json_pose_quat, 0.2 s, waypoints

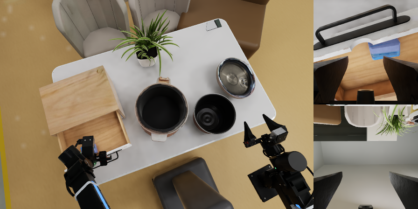R 246 -274 348, 100 -4 -6, 4 100 0, 84. L 383 410 222, 26 1 -96, 29 95 9, 56. Camera 271 151 1064, 26 -11 -96, -39 -92 0
{"right": {"position": [0.246, -0.274, 0.348], "rotation": [0.684, 0.014, 0.729, -0.011], "gripper": 0.084}, "left": {"position": [0.383, 0.410, 0.222], "rotation": [0.131, 0.150, 0.980, 0.025], "gripper": 0.056}}

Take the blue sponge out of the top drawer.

{"left": {"position": [0.394, 0.410, 0.222], "rotation": [0.065, 0.330, 0.940, 0.050], "gripper": 0.057}}
